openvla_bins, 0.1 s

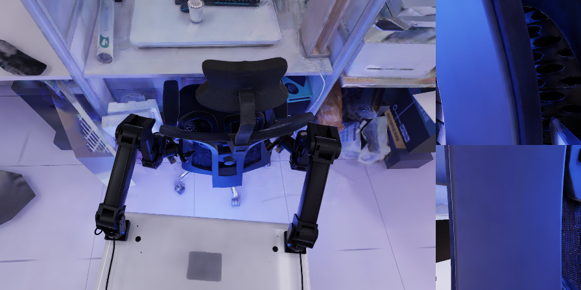R 221 -76 1156, -62 -58 53, -75 64 -17, 83. L -135 -8 1239, 69 -24 68, -57 -77 31, 83. Camera 952, 2 -46 -89

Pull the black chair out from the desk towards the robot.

134 135 124 127 128 128 254 122 131 122 127 128 128 255
